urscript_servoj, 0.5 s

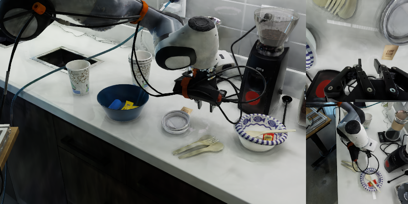R joints 1 44 10 -80 12 137 -59, 770 164 46, 17 29 -94, -86 51 0, 39. Camera 532 -823 672, 5 85 -52, 100 -6 0
servoj([0.0175, 0.7748, 0.1719, -1.4013, 0.2116, 2.3844, -1.0259])
rq_move(142)

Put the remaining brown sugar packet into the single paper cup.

servoj([0.0283, 0.6795, 0.1800, -1.5766, 0.2365, 2.4689, -1.0286])
rq_move(88)
